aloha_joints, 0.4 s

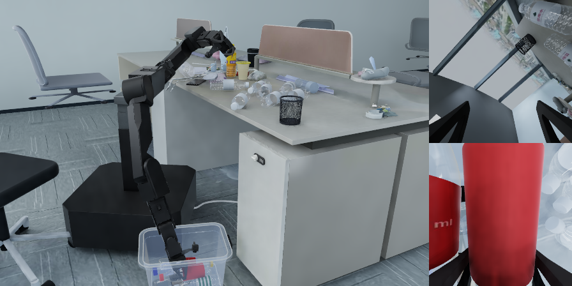R joints -14 32 60 -19 -36 7 0, 243 -501 81, 32 -16 -93, 39 -88 29, 58. L joints -45 -130 74 113 -10 -7 16, 385 48 992, 38 -91 -16, 58 37 -73, 81. Camera 524 -1827 1184, -10 93 -34, 99 11 0
[-0.777, -2.266, 1.283, 1.977, -0.174, -0.122, 0.274, 0.81, -0.238, 0.565, 1.054, -0.329, -0.632, 0.130, 0.005, 0.58]

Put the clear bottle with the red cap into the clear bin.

[-0.775, -2.264, 1.283, 1.977, -0.174, -0.123, 0.274, 0.83, -0.244, 0.560, 1.056, -0.318, -0.629, 0.138, 0.000, 0.47]
